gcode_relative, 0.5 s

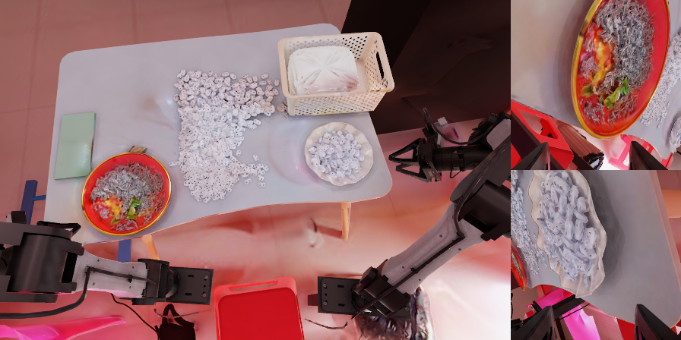R 321 -318 78, 16 77 -62, -17 -60 -78, 53. L 81 440 96, 57 -37 -73, 61 -41 68, 52. Camera -33 24 816, 39 2 -92, 6 -100 1

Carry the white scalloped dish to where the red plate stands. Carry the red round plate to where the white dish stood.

T1 G91 G1 X2.2 Y8.0 Z-13.6 A1.1 B0.4 C0.0 S51.1
T2 G91 G1 X6.3 Y-3.5 Z-15.5 A-1.2 B-0.1 C1.0 S51.3
